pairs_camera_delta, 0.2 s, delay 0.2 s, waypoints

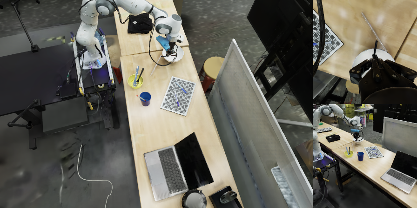R 90 -394 1658, -14 53 83, -52 -75 39, 5. Camera 1371, 0 -46 -89

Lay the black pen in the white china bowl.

position x=+0 y=-1 z=+0 rotation rx=+0.1 ry=-0.1 rz=+0.0 grip=+15
